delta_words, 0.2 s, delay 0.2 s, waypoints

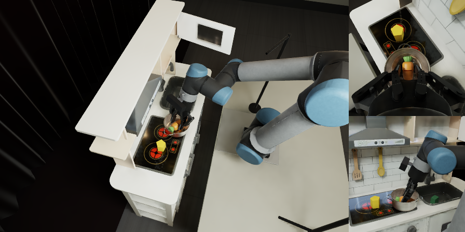R 9 884 586, -28 93 -24, -66 0 75, 44. Camera 927, 0 82 58, 100 0 0

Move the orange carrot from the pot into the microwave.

R down 4 near 1 tipaway 0 close 4
